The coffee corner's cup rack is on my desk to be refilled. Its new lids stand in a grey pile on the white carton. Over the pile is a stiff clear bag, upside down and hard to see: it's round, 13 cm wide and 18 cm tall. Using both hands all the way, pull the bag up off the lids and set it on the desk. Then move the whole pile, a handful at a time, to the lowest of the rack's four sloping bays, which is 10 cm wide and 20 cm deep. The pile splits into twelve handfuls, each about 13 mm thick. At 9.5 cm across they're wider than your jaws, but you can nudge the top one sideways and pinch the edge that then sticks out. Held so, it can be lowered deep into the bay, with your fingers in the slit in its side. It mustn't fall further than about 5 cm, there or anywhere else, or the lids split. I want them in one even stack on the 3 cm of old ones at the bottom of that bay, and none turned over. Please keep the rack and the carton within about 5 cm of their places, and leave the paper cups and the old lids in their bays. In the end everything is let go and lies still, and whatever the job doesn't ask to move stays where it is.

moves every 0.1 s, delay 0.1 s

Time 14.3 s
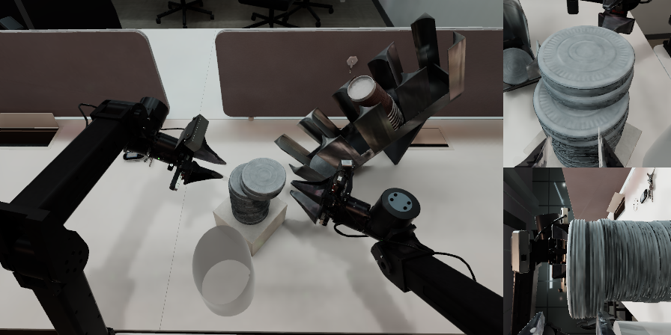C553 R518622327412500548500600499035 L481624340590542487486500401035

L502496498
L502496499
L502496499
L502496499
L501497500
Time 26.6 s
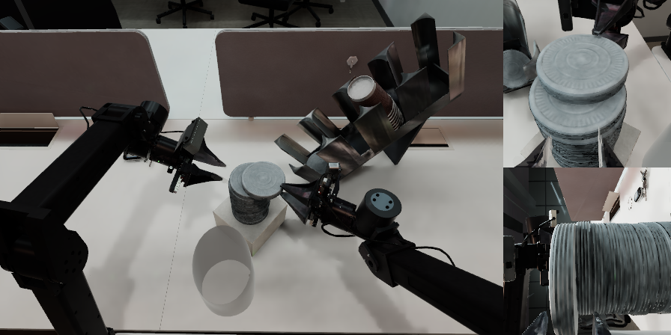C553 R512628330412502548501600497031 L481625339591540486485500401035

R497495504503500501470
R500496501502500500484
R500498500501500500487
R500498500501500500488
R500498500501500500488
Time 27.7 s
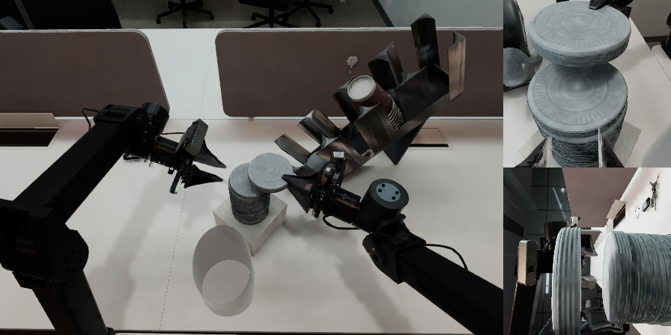C553 R514619331415502552503600502013 L481626339591540486485500401035

R528482512509520486490 L500505503
R532484514510523483490 L500503502
R528495513510523480490
R523505511510523479490
R513517511508520479490
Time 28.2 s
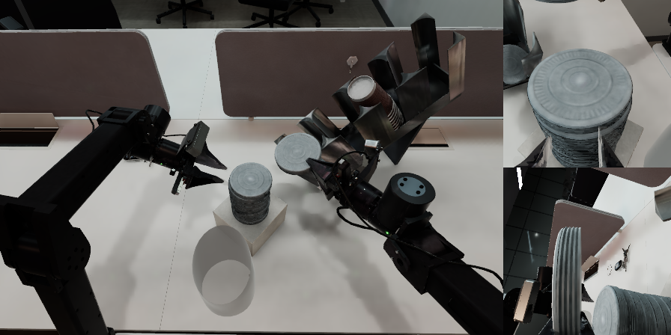C553 R527612336438510578530595512013 L482628340591540486485499401035

R508524511508518479490
R503525518506515481490
R500519526506513484490
R495510537506510490490
R492502545506507494490
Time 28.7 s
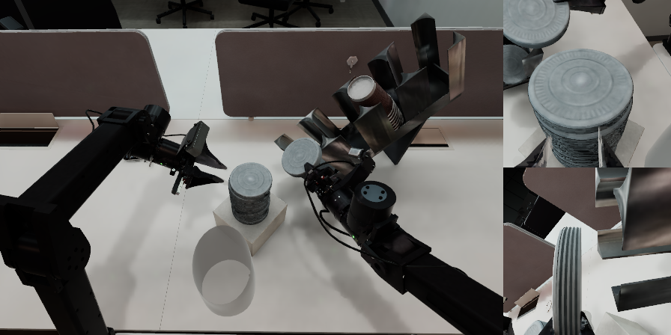C553 R528625345462520591560580508013 L482628340591540486485500401035

R492496538505503498490
R494494528504501500490
R497493514
R499494505
R499494501
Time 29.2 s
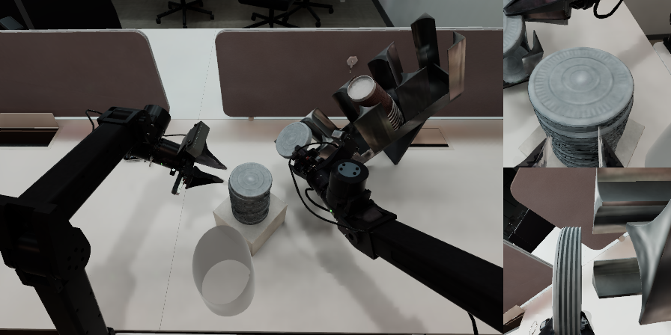C553 R525626358467518593564577507013 L482629340590540486485500401035

R499494501
R499494501
R499495501
R499496500
R500498500
hold
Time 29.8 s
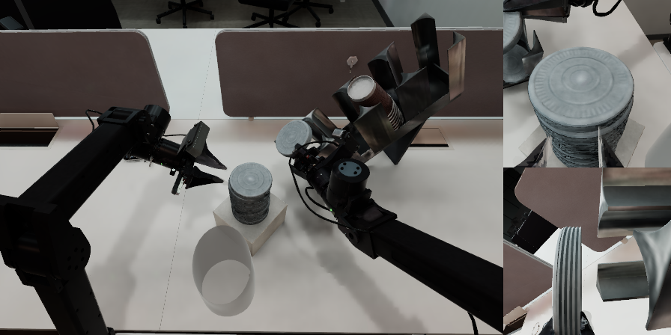C553 R525625358467517593563577509013 L482629340590540486485500401035

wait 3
R502505501 L507500499
R504509502 L514500498
R507515503 L519499497
R509518503 L519498498
R515525506 L517498498
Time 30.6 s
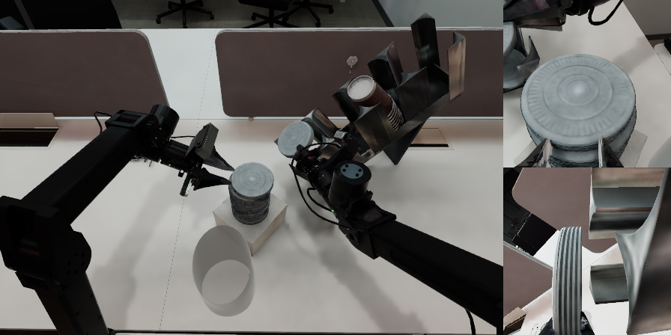C553 R527628359467516593563577509013 L487629339590541485484500401035

R521532508 L516499498
R527541510 L510499499
R529544511 L504499500
R529543512501499499490
R528541511
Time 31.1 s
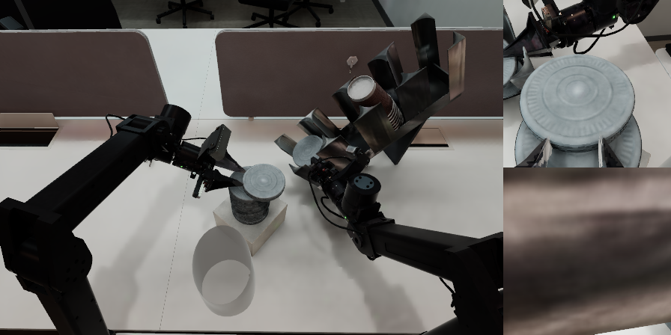C553 R540646364468518593563577507013 L492629338590541485484500401035

R522530508 L488498502
R516522505 L478498504
R506509502501499500514 L473498504
R501504500500500500512 L475500502
R499501499500499500509 L486499499500502498500
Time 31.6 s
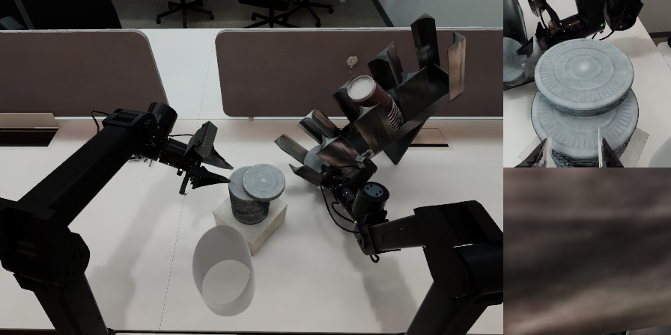C553 R548657368468517593563577508020 L484628340590542487486500401035

R499502499 L496498498500502498500
R502501489 L502498498500502498500
R506500479 L502499499
R508497476 L502499499
R508496478 L502498499
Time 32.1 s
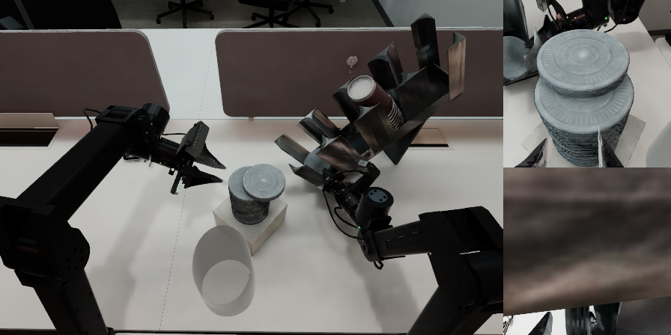C553 R549657363467517593563577509024 L481629340590542487485501401035

R504497482500499501500 L502498499
R501497485499498502500
R497496487498497504500
R494496488496496505500
R486493484493491508500
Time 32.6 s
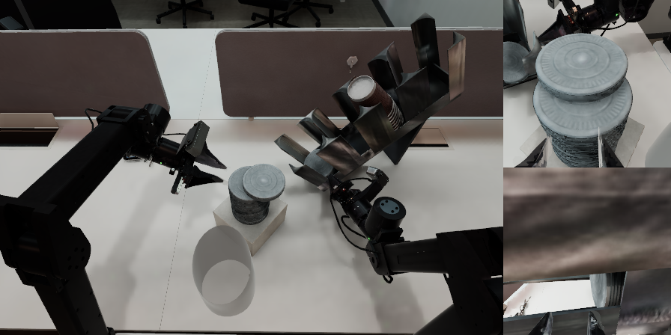C553 R550653356464515592561579511024 L481628340590541486484500401035

R479489479491487512500
R469483472488482517505
R463480466486479520505
R460478464485477522505
R460477464484477522500
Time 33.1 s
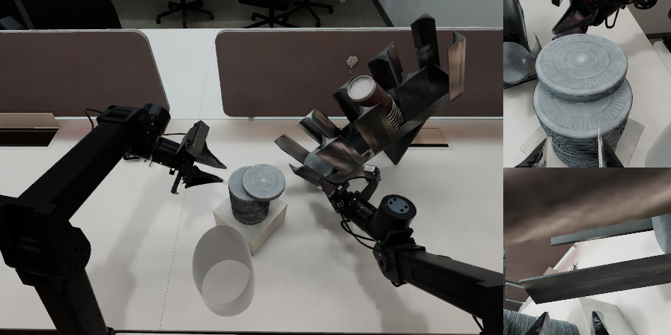C553 R538643344438513578538592514029 L481628340590541486484500401035

R462476465485477522500
R463475466485478521500
R472480474488483517500
R480483481492488513500
R490491491495494507500
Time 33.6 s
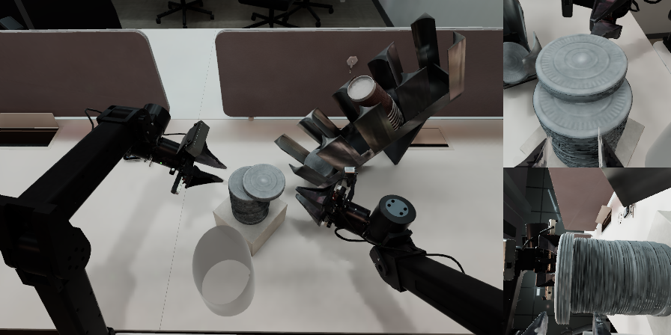C553 R521631330414502551504600503031 L481628340590541486484500401035

R496498496497497503500
hold
hold
R500502500
R500502500
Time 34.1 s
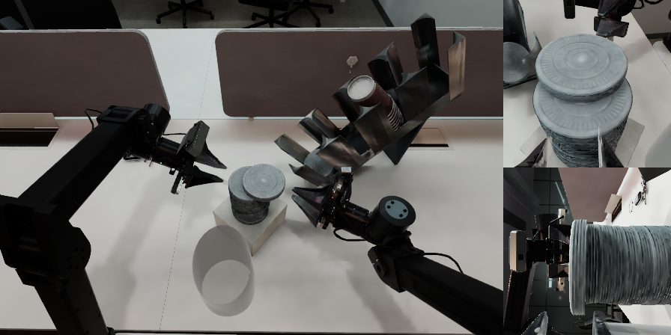C553 R519629328412499548500600501031 L481628340590541486484500401035

R500502500
hold
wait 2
R491501505
R481501510
R478500513
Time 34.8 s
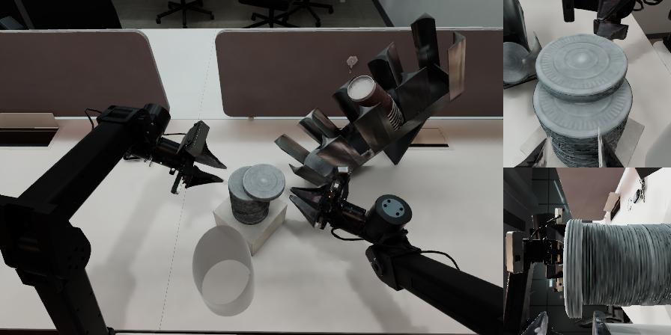C553 R517630329412500547500600499031 L481628340590541486484500401035

R479498514
R488497509501502500470
R496497504501502500470
R500498502501501500484
R501499501501501499489
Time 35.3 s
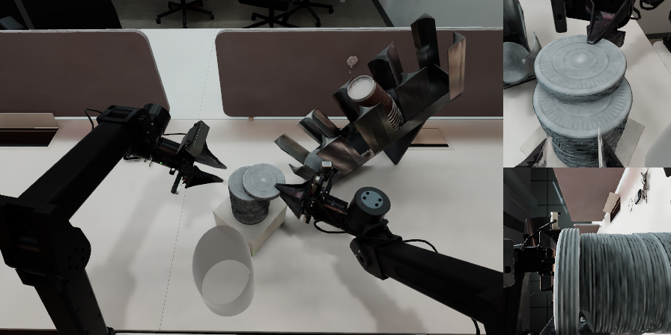C553 R510630333412501548500600498012 L481628340590541486484500401035

R500499501501501499489
R500499501501501500490
R504492499
R506484498501501499490
R509480499502503497490 L499504500
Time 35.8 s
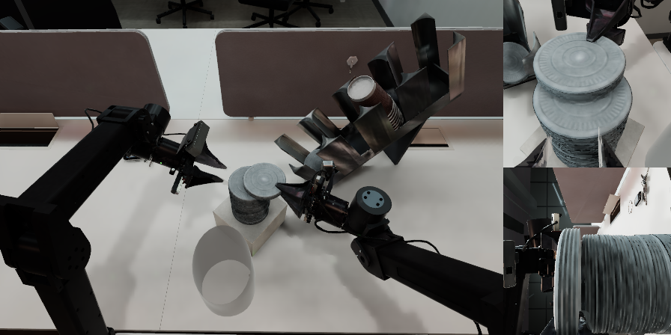C553 R511629333413501549500600499011 L481628340590541486484500401035

R511480501504505496490 L498508500
R515483506506510492490 L498511500
R517483510508514489490 L498511500
R521484514510519485490 L498506501
R523486515511522482490 L499502501
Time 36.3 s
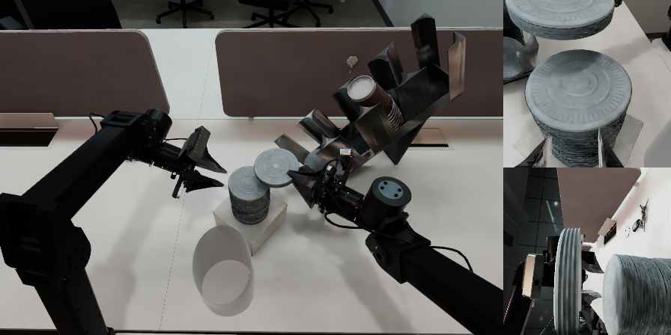C553 R518619335421505561512599507011 L481631339590541485484499401035

R523494512511523480490
R521501509510522478490
R517510507508520479490
R514515506507518480490
R509516514506515483490
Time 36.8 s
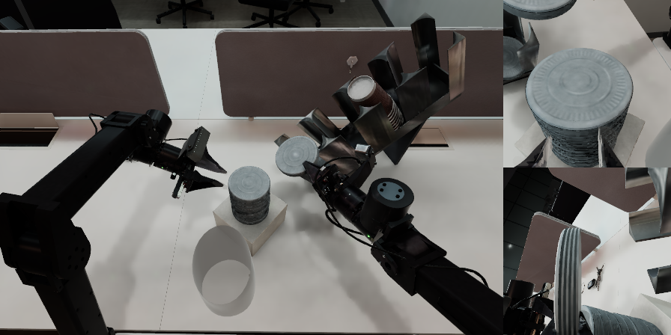C553 R526619339449515585546588512011 L481632340590541485484500401035

R505514523505514486490
R498508535505510490490
R494500543505506494490
R494496536504503498490
R495494526503501500490
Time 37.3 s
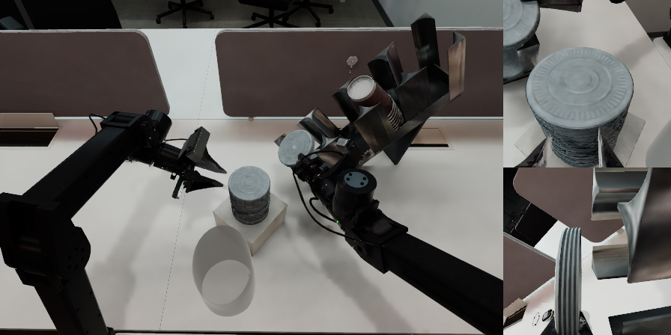C553 R526626353466520592563577507011 L481632340590541485484500401035

R497493514
R498494505
R499495501
R499496501
R499496501
R499496501
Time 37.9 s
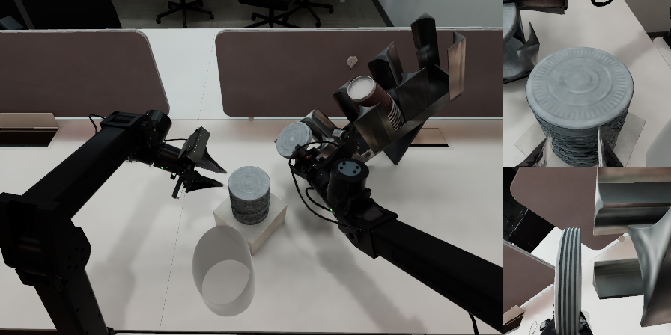C553 R525626358467518593564577507011 L481632340590541485484500401035

R499496500
R500498500
hold
hold
hold
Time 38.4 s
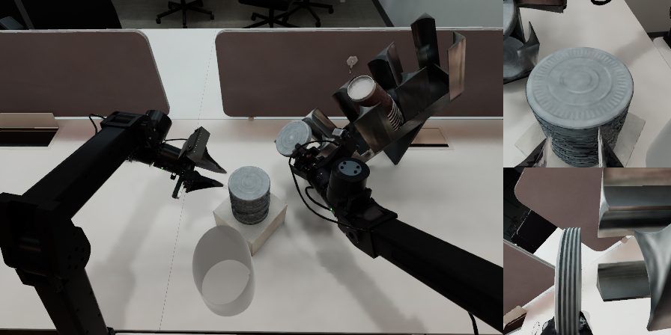C553 R525625358467517593563577508012 L481632340590541485484500401035

hold
R502505501 L506500499
R504509502 L513500498
R507515503 L517500498
R509517503 L518500498
R515524505 L516500499
R520530508 L515501500
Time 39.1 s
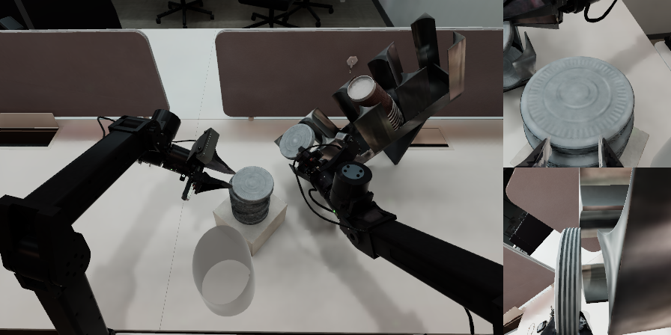C553 R528630360467517593563577508012 L487631339591540485483501401035

R526538510501500499490 L509502501
R528540511 L503503502
R528540511 L500503501
R526537511 L500503501
R519527508 L489502503
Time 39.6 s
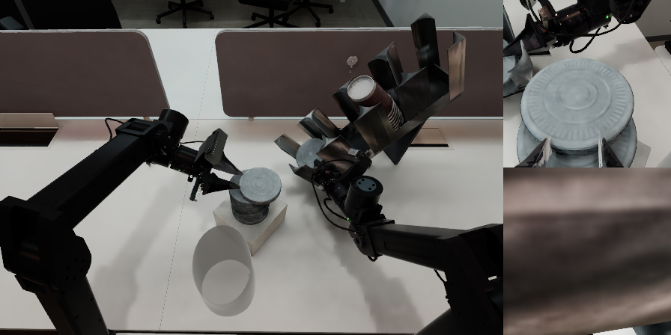C553 R542650365468518593564577507012 L491631338591540485483501401035

R514519505 L478501505
R506508502501499500514 L472501505
R502503499500500500514 L474502502
R499501498500499500510 L486501500
R499502498 L496500498
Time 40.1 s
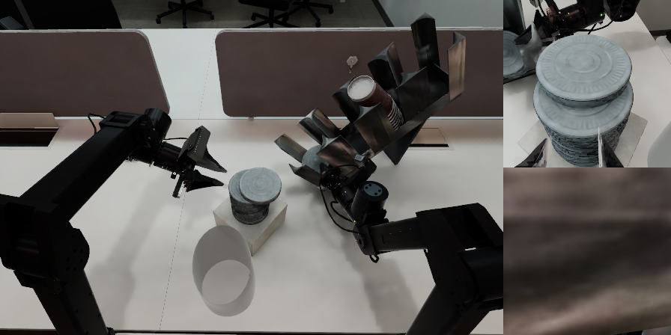C553 R547656367468516593563577509024 L480632340590542487485501401035

R502501489 L501499498
R506500480 L502499499
R508496477 L502499499
R507495478 L502499499
R504496482499499501500
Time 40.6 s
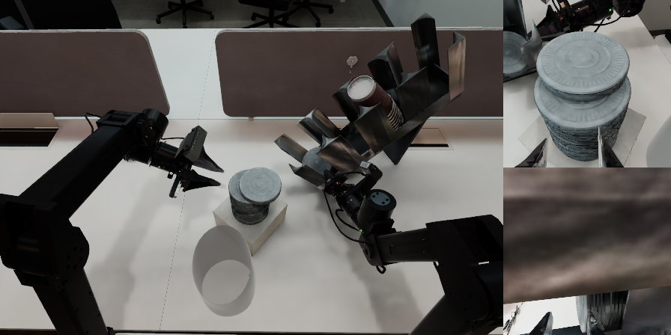C553 R549655360467517593563577509024 L480631340590541486485501401035

R501497486499498502500
R496498488497497503500
R493498488496496505500
R485494484494491509500
R478491480492487512500
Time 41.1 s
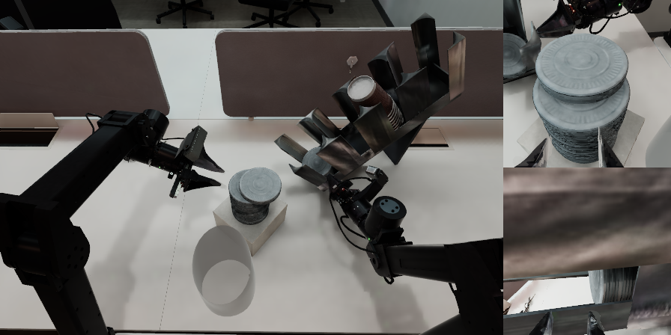C553 R548651354462516591559580511024 L480631340590541486484500401035

R468486473489482517505
R462484467487479520505
R460483465485477522505
R460482465485477522500
R461481466485478522500
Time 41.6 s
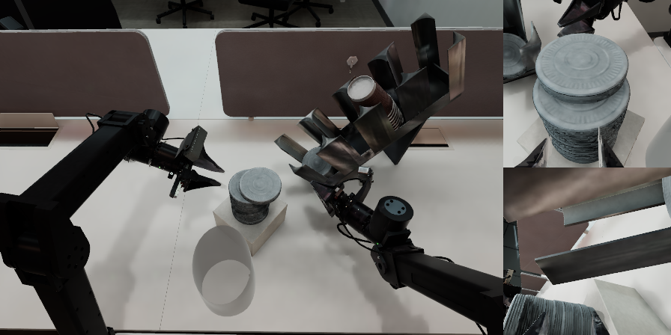C553 R533642341432512573530594513030 L480631340590541486484500401035

R462479466486478521500
R471482474489483517500
R479486480492487513500
R490493490495493507500
R496499496496497503500
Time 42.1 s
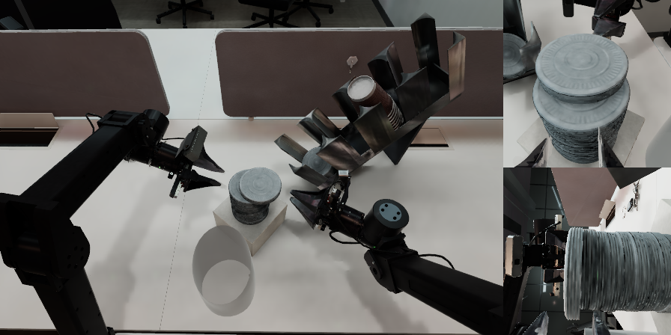C553 R519633329413500550502600502030 L480631340590541486484500401035

R499503499
R500503500
R500503500
R500502500
R500502500
